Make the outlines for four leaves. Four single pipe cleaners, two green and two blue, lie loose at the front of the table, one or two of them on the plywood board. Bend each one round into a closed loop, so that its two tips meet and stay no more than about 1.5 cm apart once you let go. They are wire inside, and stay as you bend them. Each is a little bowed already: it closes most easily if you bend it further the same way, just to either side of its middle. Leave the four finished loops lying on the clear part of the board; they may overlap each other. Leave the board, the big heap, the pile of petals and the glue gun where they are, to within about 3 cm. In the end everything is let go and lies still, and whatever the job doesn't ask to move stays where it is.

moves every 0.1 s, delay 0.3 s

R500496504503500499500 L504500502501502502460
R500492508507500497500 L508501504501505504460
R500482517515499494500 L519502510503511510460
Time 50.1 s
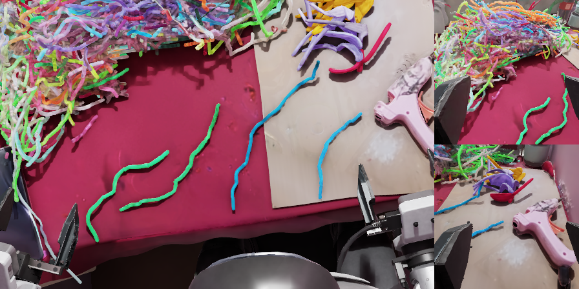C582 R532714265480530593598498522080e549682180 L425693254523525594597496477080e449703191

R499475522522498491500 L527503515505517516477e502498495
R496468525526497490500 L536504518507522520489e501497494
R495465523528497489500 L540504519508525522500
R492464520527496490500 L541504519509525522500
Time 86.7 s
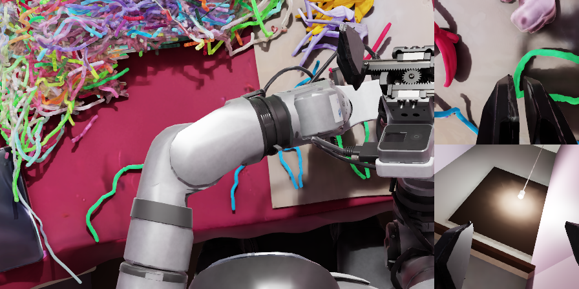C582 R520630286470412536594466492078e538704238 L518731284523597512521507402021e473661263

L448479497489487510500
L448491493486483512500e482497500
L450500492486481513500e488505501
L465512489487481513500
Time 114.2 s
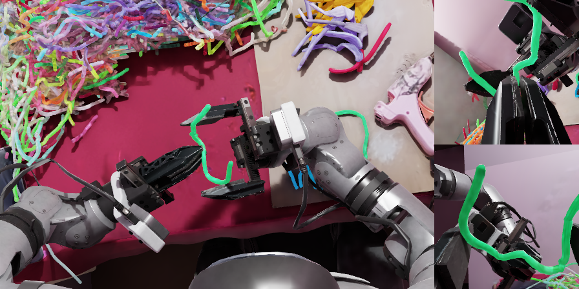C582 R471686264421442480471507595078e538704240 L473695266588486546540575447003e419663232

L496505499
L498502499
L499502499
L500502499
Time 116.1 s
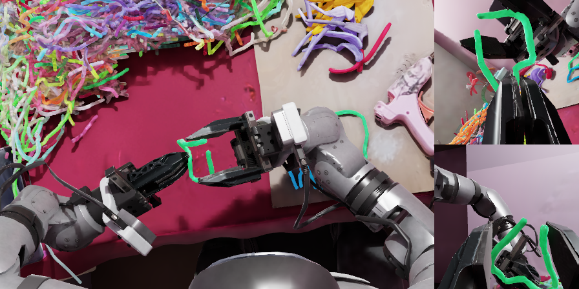C582 R472685264422441480471506595044e538704240 L470699265588487546538576448003e420665233

R500502499
hold
hold
hold
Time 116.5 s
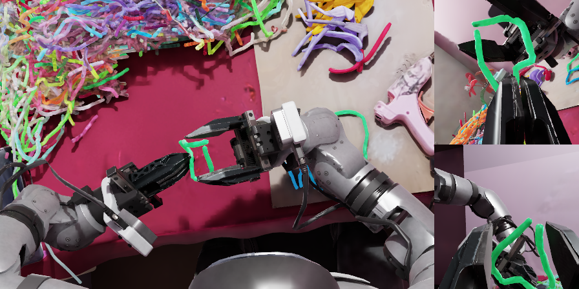C582 R471685264422441481471507595044e538704240 L470699265588487545538576447003e420666233

R504496506503505501535 L502504503500500502497
R508493512505509501535 L504508505499500504497
R512483521510517503523 L507513508499501509497
R513476526512522504505 L508518510498501512497
R515469530515527506500 L510521513498501515497
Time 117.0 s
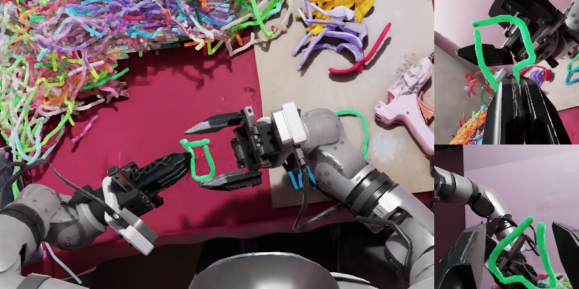C582 R472685265421442482474505597074e539704240 L471700266589488544537576447003e420666234

R517465531516529506500 L511522514497501516497
R520463530516531507500 L512522515498501517497
R522462528517531507500 L514522514497502516497
R524461525517531507500 L514522515497502517497
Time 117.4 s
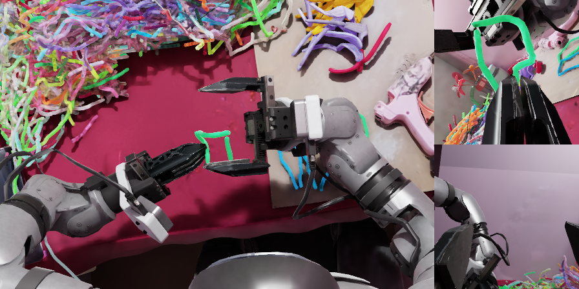C582 R477676274420440497503490599078e540703240 L475706270591503542523580445003e421665237

R525462523516531507500 L514521515497502517497
R528461519516531507500 L514520516498501517497
R529462517516531507500 L516520515497502517497
R531463513516530508500 L516520517498501518497e507502511
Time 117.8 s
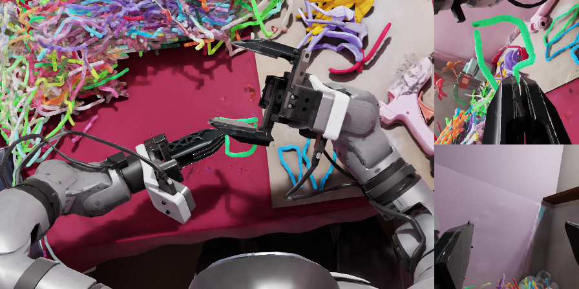C582 R484665284426434514539474588078e541703241 L481713275590522538505581442003e423664241

R532464511516531508500 L516520517498502518497e509503513
R533465507515531508500 L517518520499501517497
R534466503515531507500 L519517521499502517497
R533469500513530507500 L517518520499501516497
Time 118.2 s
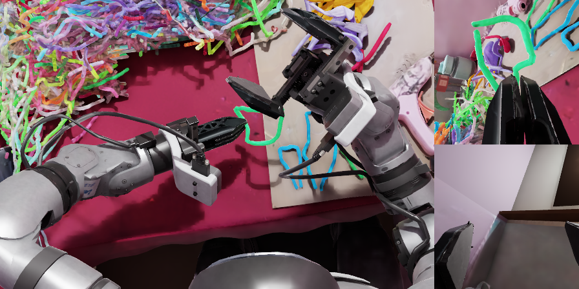C582 R492654289437426525567466566078e541703241 L486719278585539534488579440003e426664245

R531474499512528506500 L514519521500501516497
R527479497509524505500 L511521520501500513497
R522483496508520504500 L509522520501500512497
R514489497505513503500 L504519516502499507497
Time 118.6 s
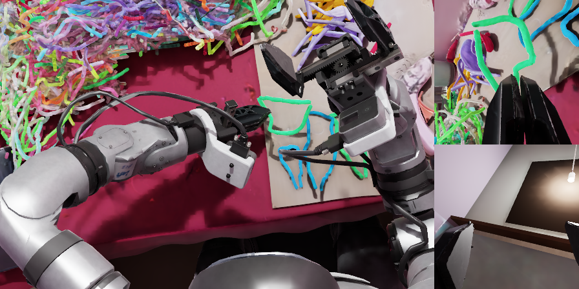C582 R505642290457416532589465528078e538704240 L494728283577558527468571438003e433666252

R508494499503507502500 L502516512502499504497
R503498499501503501500 L498507509502498502497
L500500508
L498498506
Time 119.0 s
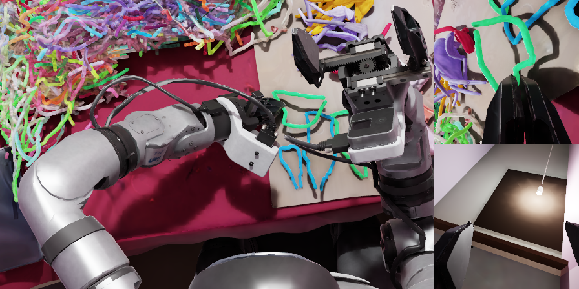C582 R511638290466412533594467509078e537704239 L496736286570566526460567437003e438669256

L498498507
L499498506
L499498506
L499498505
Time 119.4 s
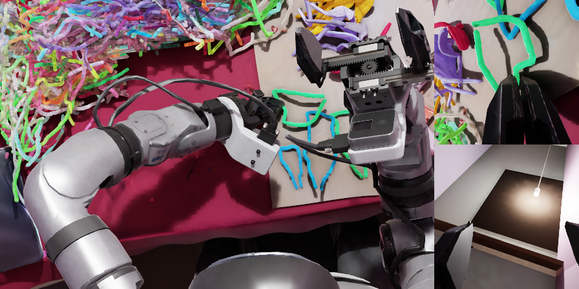C582 R511637289467412533594467507078e536704239 L497737286570566526460567438003e439670256

L500498504
L500498502
Le498503498
hold
hold
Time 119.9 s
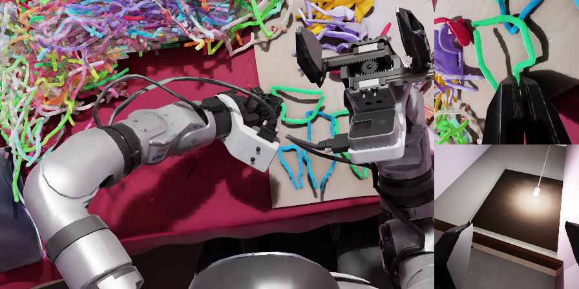C582 R511637289467412533594468507078e536704239 L496736288569567528460568438003e439670256

hold
hold
hold
L498492498500500500521
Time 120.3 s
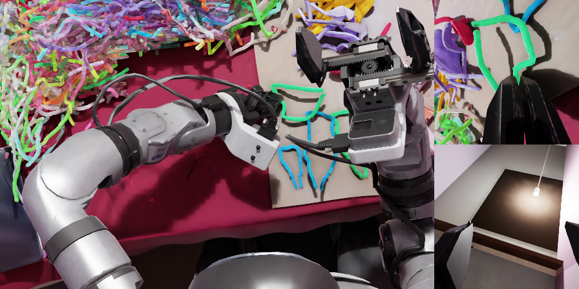C582 R511637289467412533594468507078e536704239 L496736288570566528460568439003e438670256

L497483497500500500521
L491472489500501499515
L486467482
L477466472
L470471467
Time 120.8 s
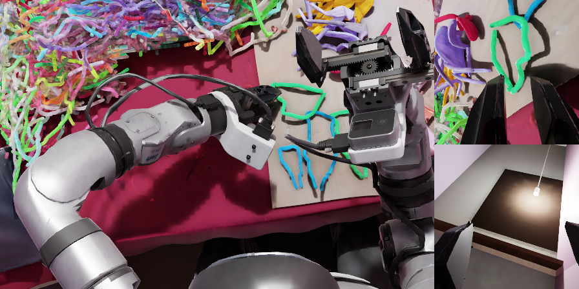C582 R511637289467412533594468507078e536704239 L494731288569566529460569439023e435666253

L465475464497502499500
L464477464497504499500e475488451
L464480469497504499500e481493454
L468479476498504499500
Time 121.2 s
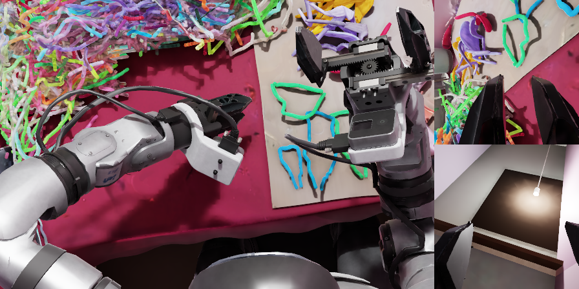C582 R511637289467412533594468507078e536704239 L482718281569565532462570439023e425657242

L476482484499505499500
L477485490
L485490494
L489492496
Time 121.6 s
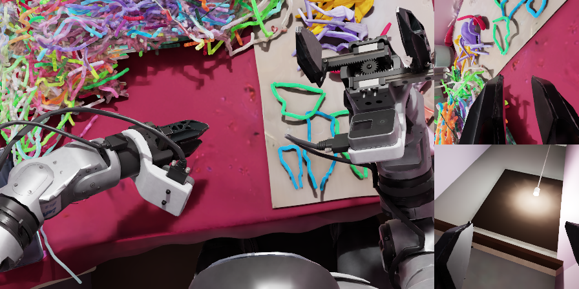C582 R511637289467412533594468507078e536704239 L469711273570565529461569439023e419654229

L495496498
L498497499
hold
hold
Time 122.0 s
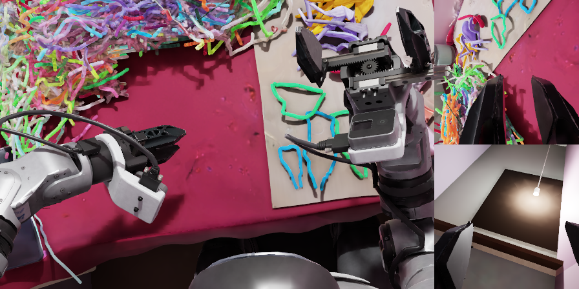C582 R511637289467412533594468507078e536704239 L464708271570566527459568439023e419653225

hold
hold
hold
hold
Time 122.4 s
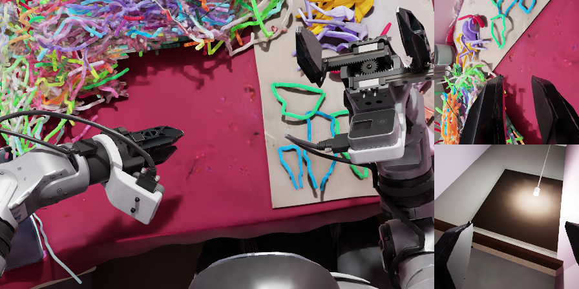C582 R511637289467412533594468507078e536704239 L464708271570566527459568439023e419653225

hold
hold
hold
hold
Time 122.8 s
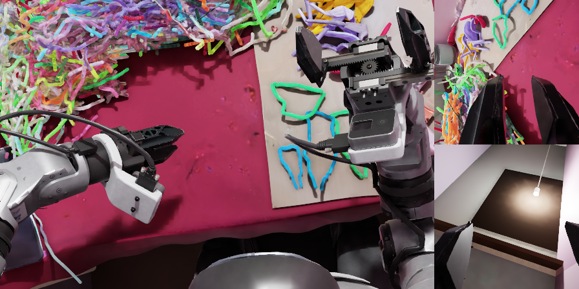C582 R511637289467412533594468507078e536704239 L464708271571565527460569439023e419653225

hold
hold
hold
hold
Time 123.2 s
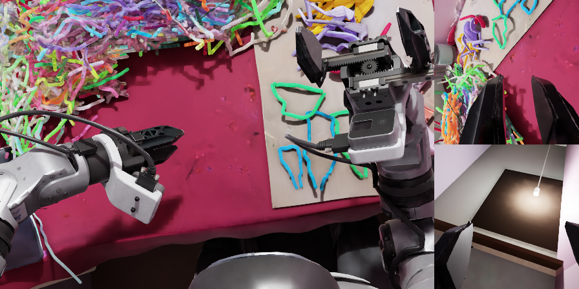C582 R511637289467412533594468507078e536704239 L464708271571565527460568439023e419653224

done
